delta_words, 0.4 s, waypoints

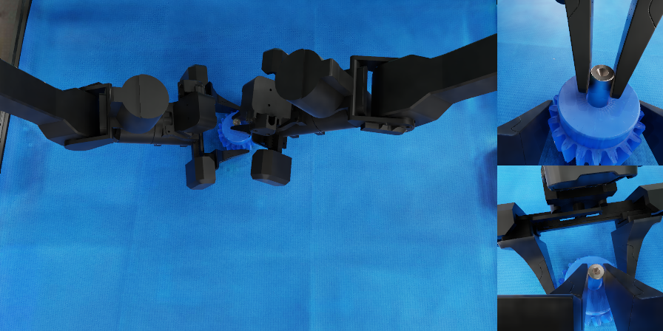R -26 563 186, -77 63 8, 10 -1 99, 10. L -27 605 190, 88 47 9, 10 0 -100, 62. Camera 633, -2 98 21, 100 2 0

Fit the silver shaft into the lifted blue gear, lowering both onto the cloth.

R down 7 tipaway 0 close 10 L down 7 tipaway 0 close 41
